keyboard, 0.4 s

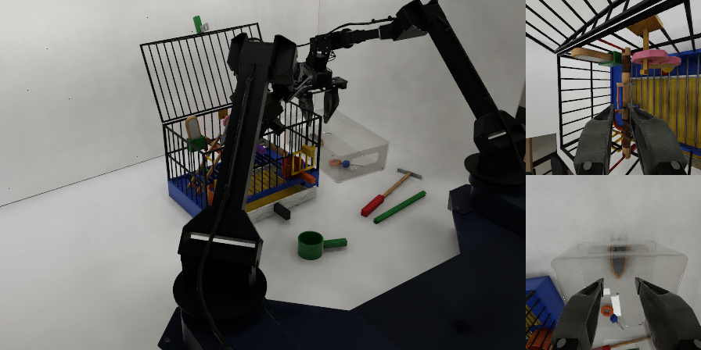R 147 597 1335, 3 100 -1, 89 -2 45, 44. L -73 525 1054, -70 71 -7, 62 65 45, 16. Camera 668, 0 50 87, 100 0 0

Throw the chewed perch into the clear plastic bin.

L> x3
